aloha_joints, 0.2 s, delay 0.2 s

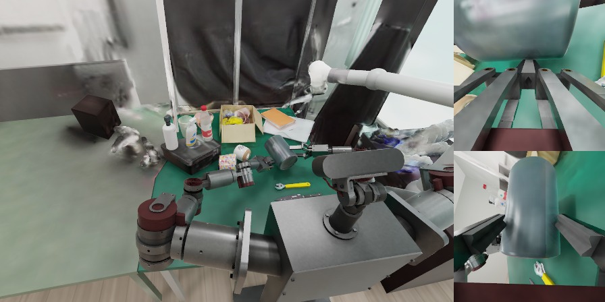R joints 143 -90 -7 -46 17 92 -43, 605 -203 126, 43 85 -30, 22 -42 -88, 81. L joints 23 94 -1 -47 -35 23 -21, 575 -89 78, 51 -63 -58, -86 -38 -34, 0. Camera -253 277 1004, 72 -9 -69, -13 -99 -1
[0.409, 1.634, -0.018, -0.819, -0.606, 0.409, -0.360, 0.00, 2.489, -1.577, -0.118, -0.802, 0.298, 1.601, -0.747, 0.98]

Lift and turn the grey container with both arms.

[0.392, 1.589, -0.008, -0.913, -0.540, 0.433, -0.325, 0.00, 2.425, -1.643, -0.096, -0.910, 0.427, 1.666, -0.900, 0.94]
